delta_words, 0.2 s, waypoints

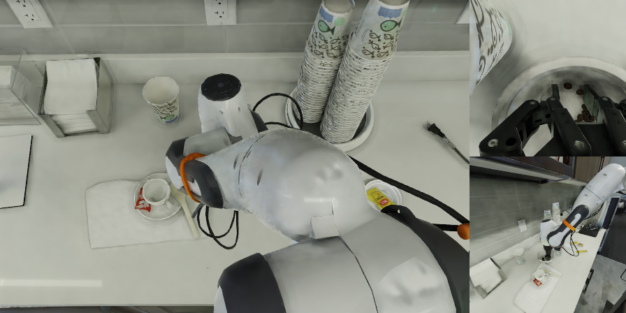R -27 877 393, 2 100 -3, -89 0 -46, 36. Camera 893, -1 89 45, 100 1 0

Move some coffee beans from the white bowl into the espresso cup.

R left 1 down 3 near 1 tipaway 2 tipleft 1
